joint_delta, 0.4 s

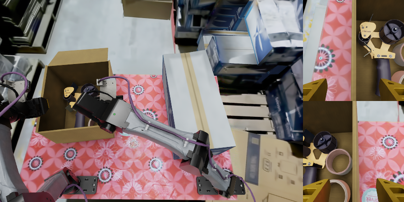R joints 68 130 136 -64 35 52, 294 149 222, 70 17 -70, 13 -99 -11, 47. L joints 32 67 67 -58 17 19, 270 420 222, 59 2 -81, 12 -99 6, 53. Camera -7 2 850, 43 -2 -90, 0 -100 2

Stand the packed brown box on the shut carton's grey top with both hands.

R499502500501506498499 L492495468584509476501
